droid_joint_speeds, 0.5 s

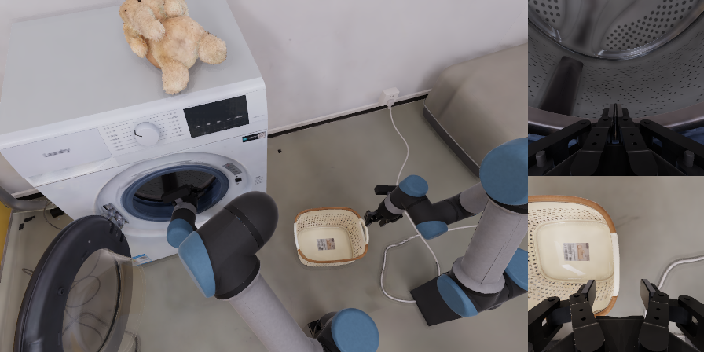R joints -179 -69 150 -173 -82 16, 322 -76 242, 3 14 -99, -25 -96 -14, 51. L joints -154 -42 108 -207 -122 4, 630 568 351, 83 -17 -53, -3 -96 27, 1. Camera -1 486 1371, 50 -16 -85, -31 -95 0

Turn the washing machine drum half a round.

[0.00, 0.00, 0.00, 0.00, 0.00, 0.00, 0.40, 0.00, 0.01, 0.01, -0.03, 0.00, 0.00, 1.00]
